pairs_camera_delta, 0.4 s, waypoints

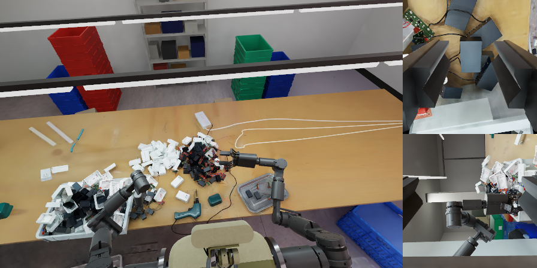R 103 137 1081, -99 -8 12, 3 71 71, 75. L -360 447 1167, -12 72 68, -10 67 -73, 36. Camera 1245, -3 -69 -73

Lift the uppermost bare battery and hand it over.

R: position x=-2 y=+1 z=+0 rotation rx=-0.1 ry=-0.2 rz=+0.0 grip=+2 | L: position x=-11 y=+47 z=+42 rotation rx=-0.8 ry=-0.8 rz=-0.8 grip=+3
